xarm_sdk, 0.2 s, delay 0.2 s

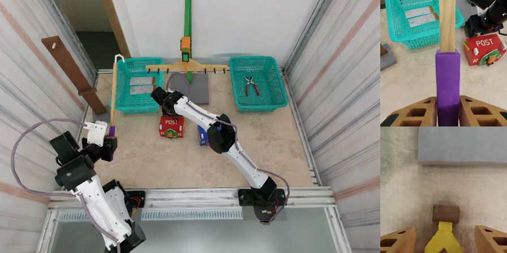R 431 85 47, 46 0 -89, 1 -100 1, 51. L 167 291 270, 78 -22 -59, -27 -96 0, 16. Camera -172 -3 950, 49 0 -87, -1 -100 -1
right.set_servo_cartesian([430.8, 84.7, 47.1, 179.4, -27.6, 1.0])
right.set_gripper_position(465)
left.set_servo_cartesian([166.9, 291.3, 269.6, 179.9, -53.7, -15.4])
left.set_gripper_position(144)

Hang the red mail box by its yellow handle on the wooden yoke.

right.set_servo_cartesian([441.0, 84.8, 26.3, 178.9, -27.5, 0.5])
right.set_gripper_position(457)
left.set_servo_cartesian([167.0, 291.3, 269.6, 179.9, -53.7, -15.5])
left.set_gripper_position(0)
